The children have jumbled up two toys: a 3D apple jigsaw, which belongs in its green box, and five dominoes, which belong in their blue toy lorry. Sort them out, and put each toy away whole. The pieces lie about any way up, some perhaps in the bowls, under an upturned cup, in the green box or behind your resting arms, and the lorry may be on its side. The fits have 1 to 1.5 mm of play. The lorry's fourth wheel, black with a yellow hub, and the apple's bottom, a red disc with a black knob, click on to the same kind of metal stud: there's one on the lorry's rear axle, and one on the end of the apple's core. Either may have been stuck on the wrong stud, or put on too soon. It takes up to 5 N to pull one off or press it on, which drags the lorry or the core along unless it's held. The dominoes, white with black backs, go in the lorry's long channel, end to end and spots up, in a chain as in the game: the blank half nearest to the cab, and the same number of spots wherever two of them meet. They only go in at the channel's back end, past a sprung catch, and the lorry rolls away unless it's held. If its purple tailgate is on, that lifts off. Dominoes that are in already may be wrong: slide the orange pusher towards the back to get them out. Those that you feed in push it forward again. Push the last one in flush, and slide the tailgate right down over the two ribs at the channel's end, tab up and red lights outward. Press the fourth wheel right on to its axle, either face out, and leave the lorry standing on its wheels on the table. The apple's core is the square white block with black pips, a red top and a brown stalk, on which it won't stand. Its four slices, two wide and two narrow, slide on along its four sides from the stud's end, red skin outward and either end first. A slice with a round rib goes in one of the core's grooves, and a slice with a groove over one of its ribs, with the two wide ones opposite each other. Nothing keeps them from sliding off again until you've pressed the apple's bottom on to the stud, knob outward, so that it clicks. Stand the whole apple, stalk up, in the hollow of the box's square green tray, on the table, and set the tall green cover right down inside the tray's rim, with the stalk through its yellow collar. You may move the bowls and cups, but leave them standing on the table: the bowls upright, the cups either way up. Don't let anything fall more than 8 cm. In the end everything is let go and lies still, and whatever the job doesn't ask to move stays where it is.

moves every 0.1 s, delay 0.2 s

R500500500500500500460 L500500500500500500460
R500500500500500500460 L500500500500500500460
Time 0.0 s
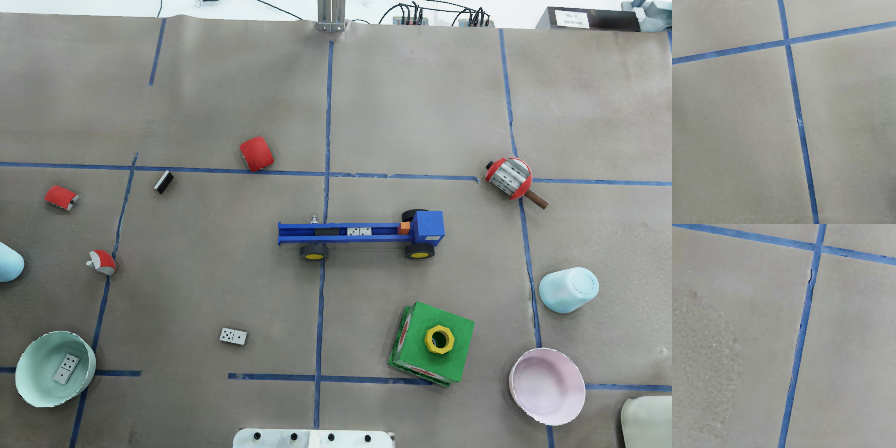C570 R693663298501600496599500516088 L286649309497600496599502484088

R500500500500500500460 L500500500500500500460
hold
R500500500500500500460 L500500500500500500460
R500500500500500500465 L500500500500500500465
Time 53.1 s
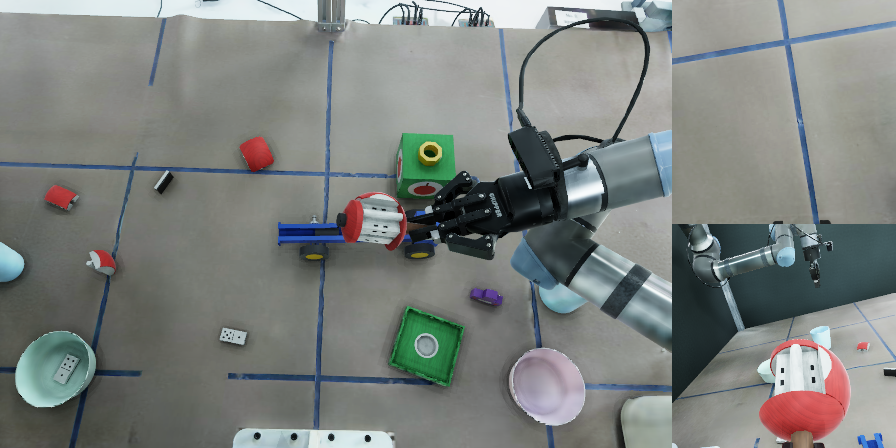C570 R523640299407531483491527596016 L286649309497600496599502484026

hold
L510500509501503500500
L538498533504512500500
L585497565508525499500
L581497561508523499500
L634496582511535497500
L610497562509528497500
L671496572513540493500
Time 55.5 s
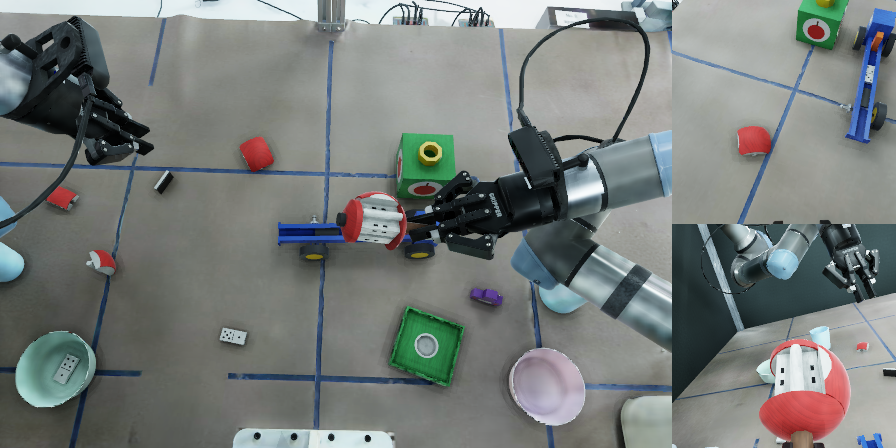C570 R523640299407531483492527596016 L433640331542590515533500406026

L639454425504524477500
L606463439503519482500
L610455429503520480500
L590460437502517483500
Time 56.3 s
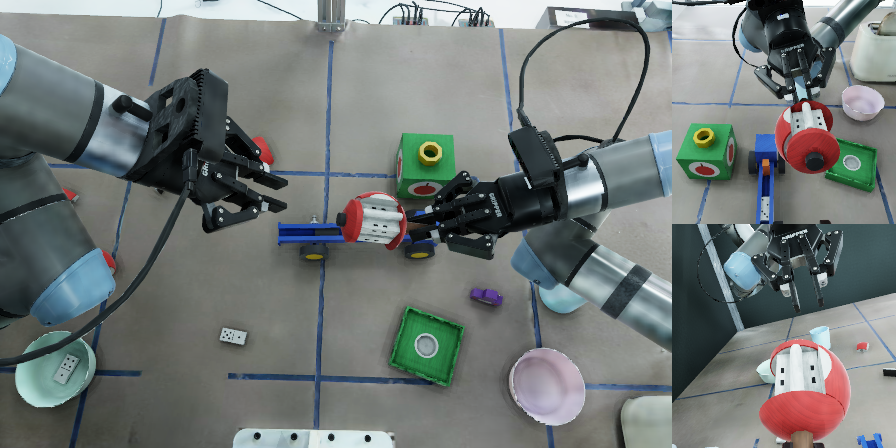C570 R523640299407531483492527596016 L483624303568573501502500400026

L506496495
L503497497
L502499499
L500499500
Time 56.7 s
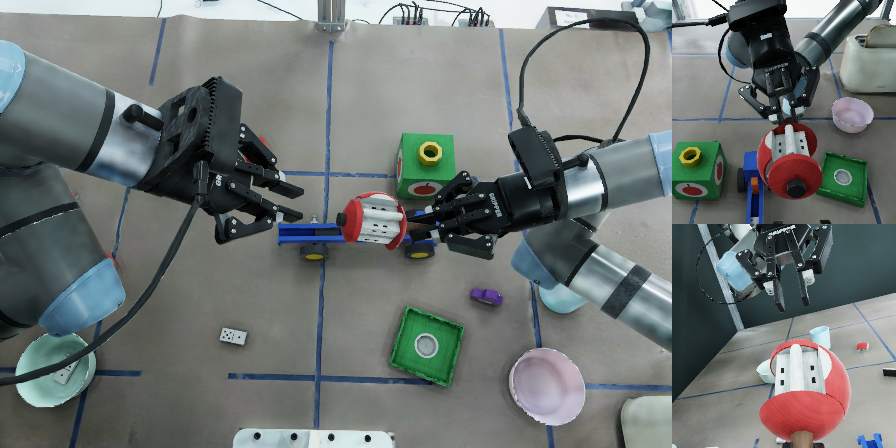C570 R523640299407531483492527596016 L487622300570571500500500400026

hold
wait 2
L503505501500500500505
L508509501501499501505
L511513501501499501505
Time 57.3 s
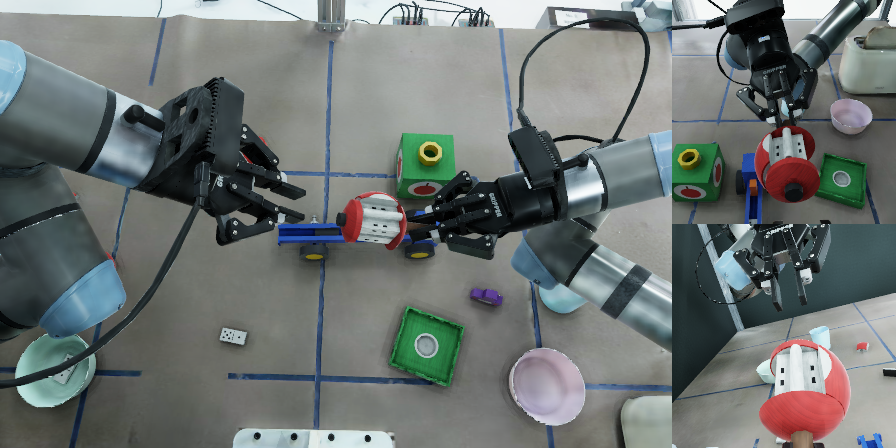C570 R523640299407531483492527596016 L487621299570571500500500400026

L514515501501499501505
L514515501
L514515501500499502500
L513514501
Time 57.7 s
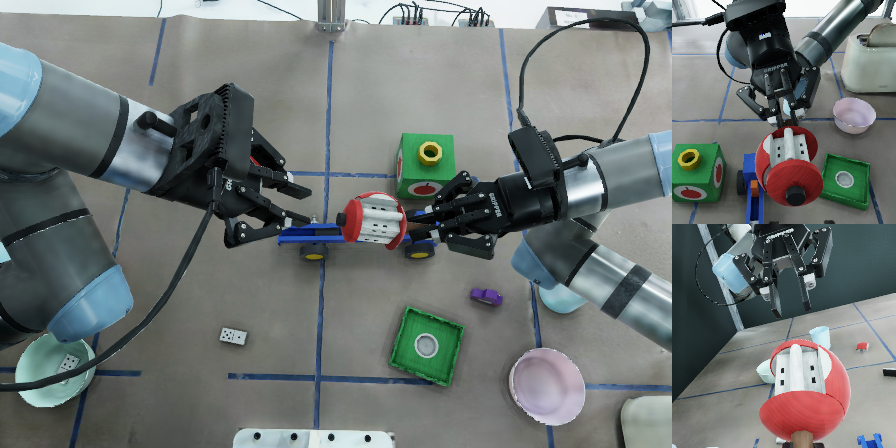C570 R523640299407531483492527596016 L489623299570571501500501400032

L512513501
L510511500
L508509500
L507508500
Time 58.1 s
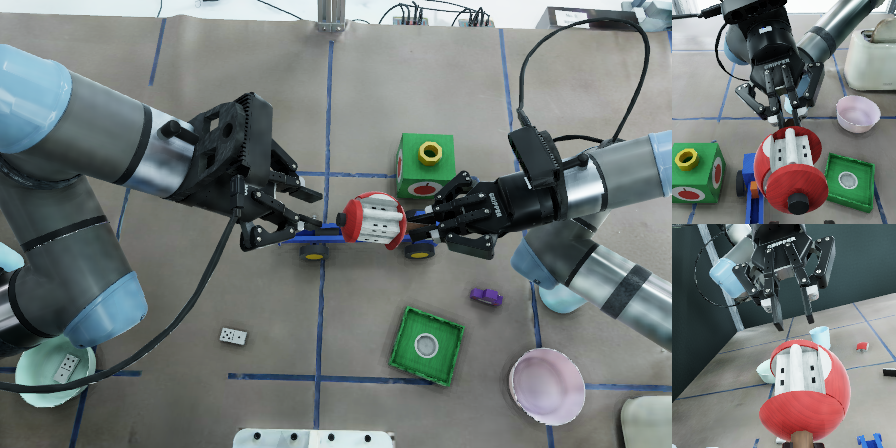C570 R523640299407531483492527596016 L492626300569572501501501400032

L506508500
L506508500
L506508500
L506507500
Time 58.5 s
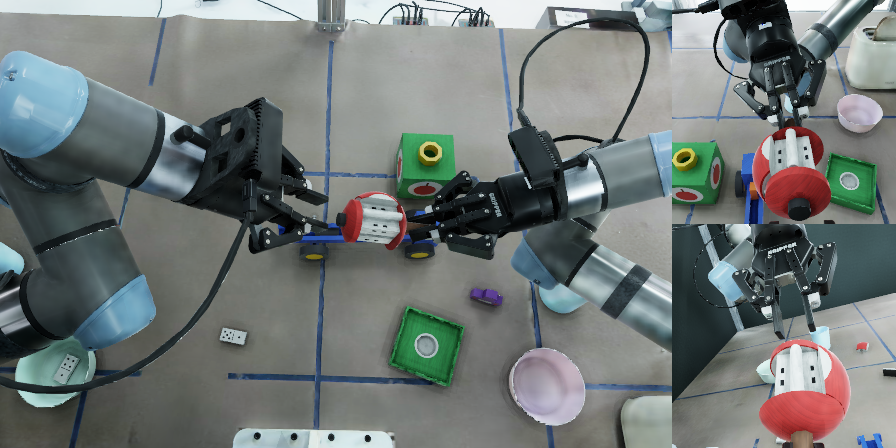C570 R523640299407531483492527596016 L494628300569573501501501400032

L506507500
L505506501
L505506501
L504505500
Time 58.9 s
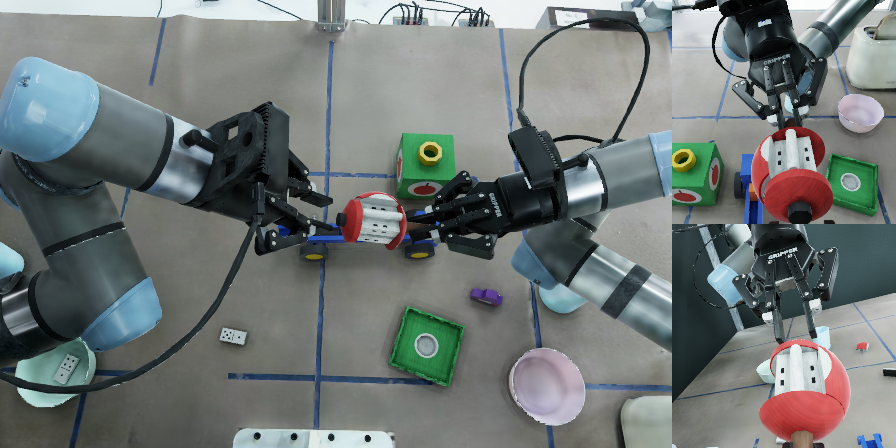C570 R523640299407531483492527596016 L495630300569573501501501400032

L504505500
L503504500
L503504500
L503504500
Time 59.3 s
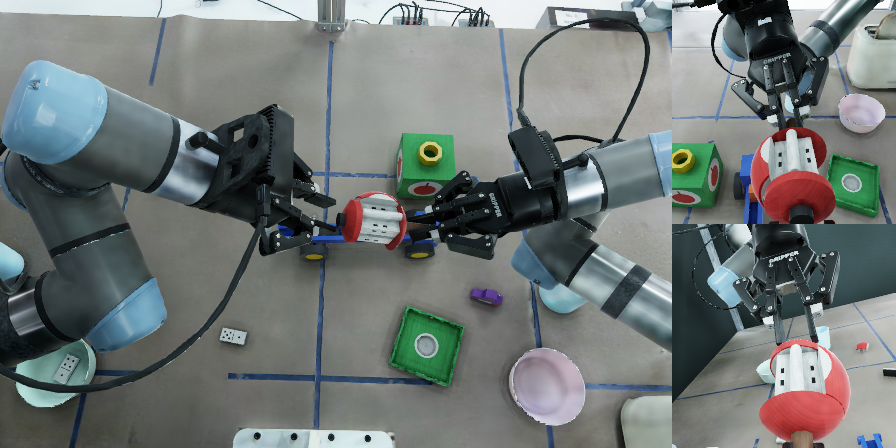C570 R523640299407531483492527596016 L496630300569573501501501400032

L503504500
L504504500
L503504500
L503504500
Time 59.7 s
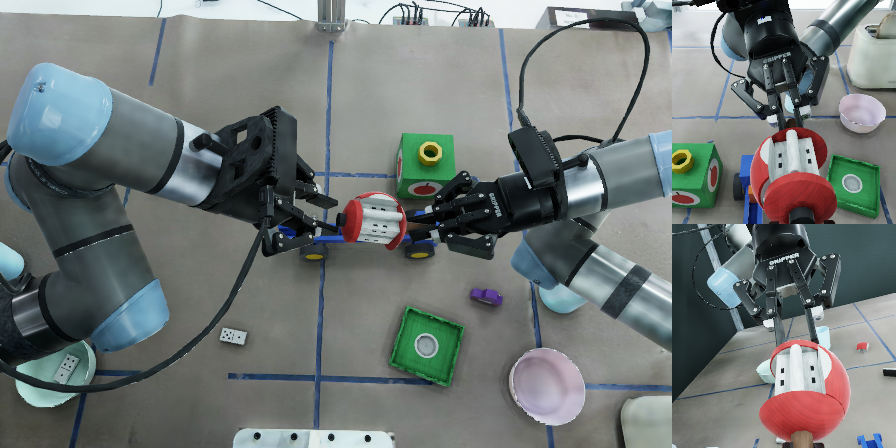C570 R523640299407531483492527596016 L497631300569573501501501400032

L503504500
L503504500
L503504500
L502503500
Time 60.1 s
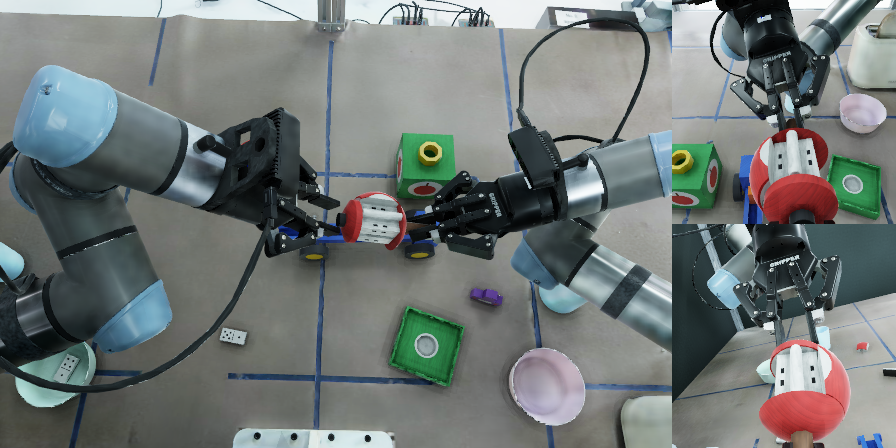C570 R523640299407531483492527596016 L498632300569573501501501400032

L501503500
L501502500
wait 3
L500500500500500501469
L500500500500500501469
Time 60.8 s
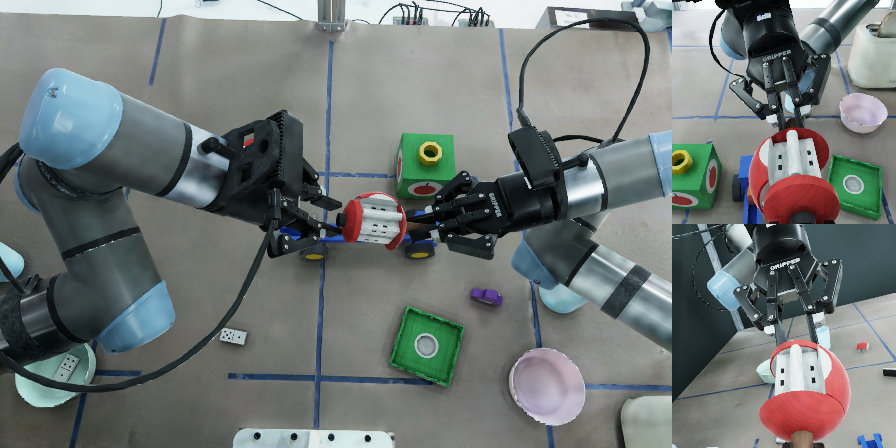C570 R523640299407531483492527596016 L498633300569573501501501400032

L500500500500500501469
hold
L500499500500500500481
L500499500500500500483
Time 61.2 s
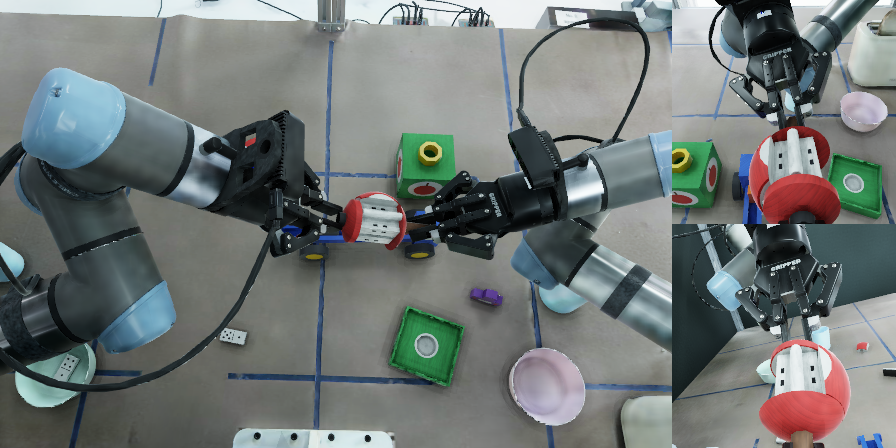C570 R523640299407531483492527596016 L498633300568573501501501400019

L500499500501500499483
L500499500501500499483
hold
hold
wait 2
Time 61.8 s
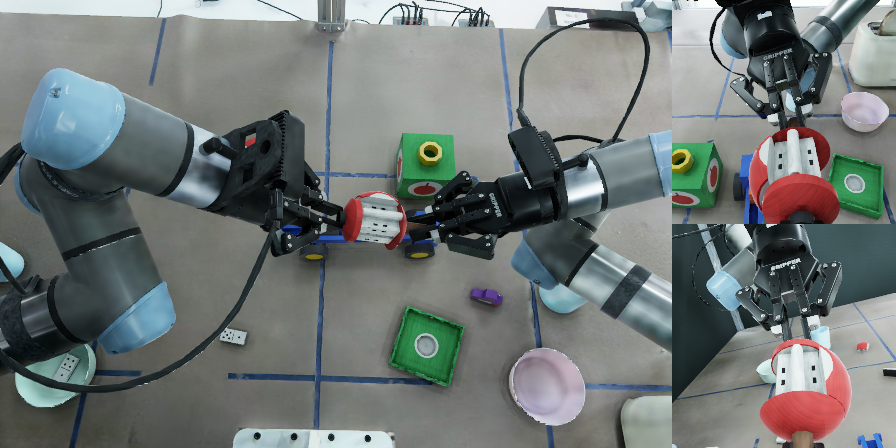C570 R523640299407531483492527596016 L498633300568573502501501400018

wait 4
L498499499
L497499499
L495498499
L492498499
L483492499
L474485499
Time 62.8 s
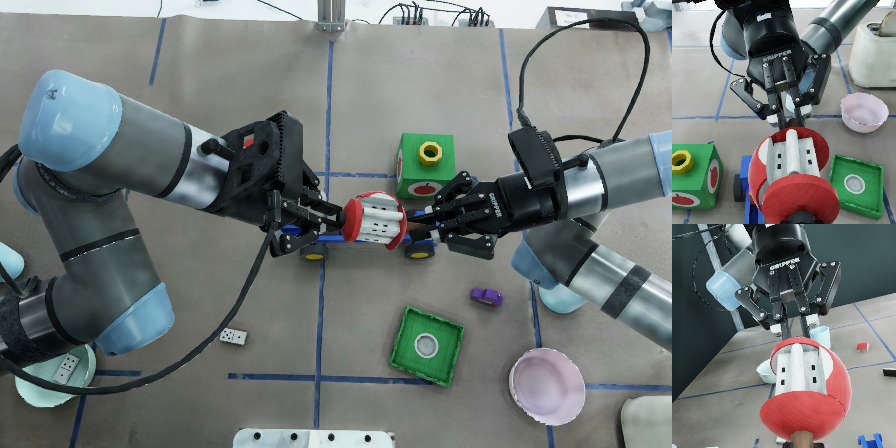C570 R523640299407531483491527596016 L498632300569573502501501400018

L477486500
L482489500
L488494501
L493498501
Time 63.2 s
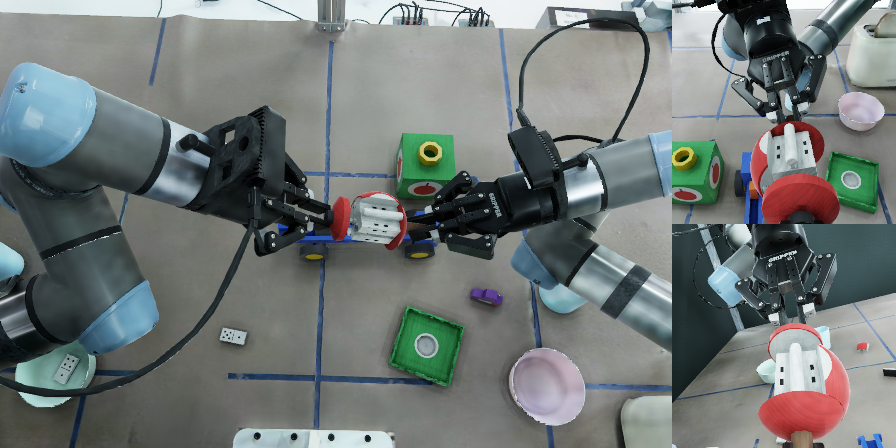C570 R523640299407531483492527596016 L494630299569572502501501400017

L496500501
L497500501
hold
hold
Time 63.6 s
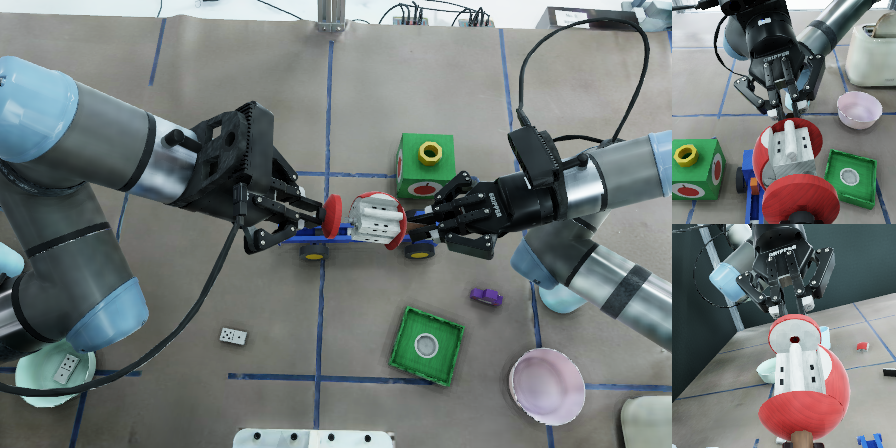C570 R523640299407531483492527596016 L492629299569573502501501400017

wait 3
L498507501497498502490
L487525506491492507490
L470550512481483515490
L447578518470472524490
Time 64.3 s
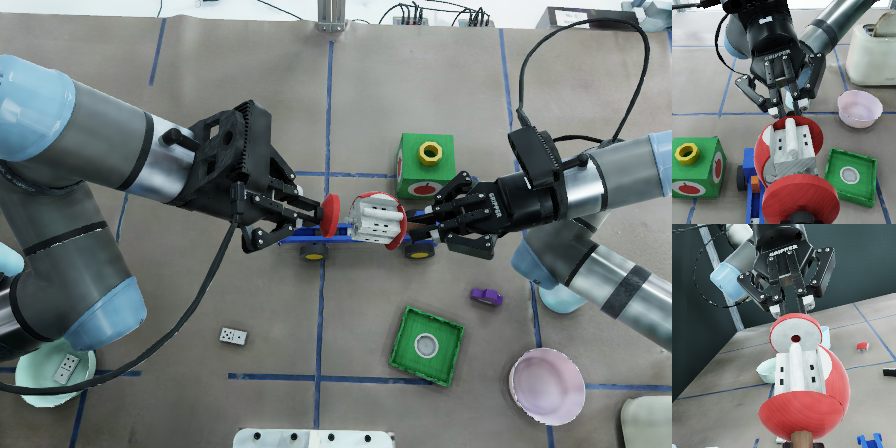C570 R523640299407531483492527596016 L491629300568573502501501400017

L422601520460460533490
L432584516466465528490
L414593513462457533490
L398596508459448537490
